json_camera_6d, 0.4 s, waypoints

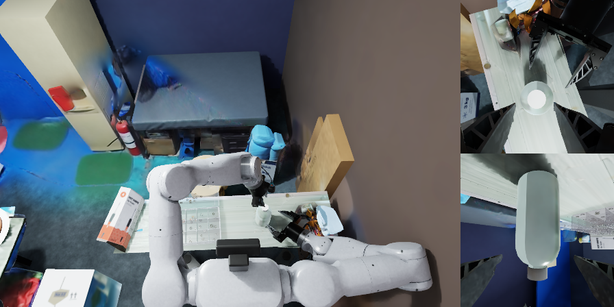R 194 288 1209, -67 -33 66, -69 60 -40, 82. L 141 202 1164, 36 60 71, -27 80 -54, 44. Camera 1284, -2 -57 -82
{"right": {"position": [0.194, 0.288, 1.209], "rotation": [0.264, 0.727, 0.634, -0.694, 0.600, -0.398], "gripper": 0.082}, "left": {"position": [0.141, 0.202, 1.164], "rotation": [0.894, 0.000, -0.447, -0.270, 0.798, -0.539], "gripper": 0.044}}

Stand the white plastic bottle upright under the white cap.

{"done": true}
